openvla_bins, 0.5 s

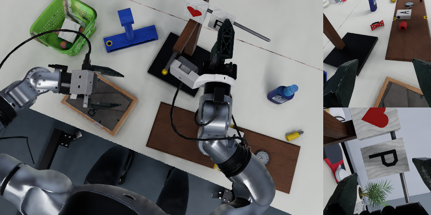R 118 -142 588, 13 -97 19, -2 -20 -98, 74. L -103 -41 716, 93 11 36, -10 99 -4, 63. Camera 833, 0 -19 -98

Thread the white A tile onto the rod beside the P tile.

139 157 146 76 102 131 233 128 128 128 128 128 128 200
